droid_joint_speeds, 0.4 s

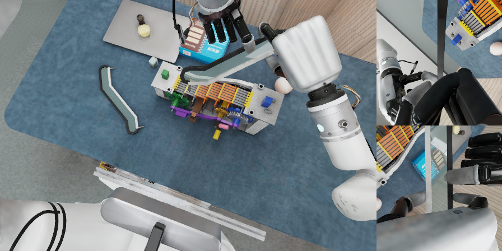R joints 74 -60 -19 -111 -71 96 -29, 434 -70 371, 49 48 -73, 38 63 68, 41, tips 2 94 128, -7 130 147, -14 81 85, -30 80 74, -46 82 66. L joints -103 -63 -47 -62 79 -78 -93, 428 -36 367, -16 -85 -51, 73 24 -64, 26, tips 8 96 122, 27 120 144, 22 86 74, 40 82 70, 57 84 62. Camera 138 -5 751, 24 8 -97, 33 -94 1

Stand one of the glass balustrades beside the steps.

[0.00, 0.00, 0.00, 0.00, 0.00, 0.00, 0.00, 1.00, 0.000, 0.000, 0.000, 0.000, 0.000, 0.000, 0.000, 0.000, 0.000, 0.000, 0.000, 0.000, 0.000, 0.000, 0.000, -0.01, -0.01, 0.00, 0.01, 0.00, 0.00, -0.01, 0.86, -0.002, 0.004, -0.007, 0.000, -0.015, -0.005, 0.000, 0.000, 0.000, 0.000, 0.000, 0.000, 0.000, 0.000, 0.000]
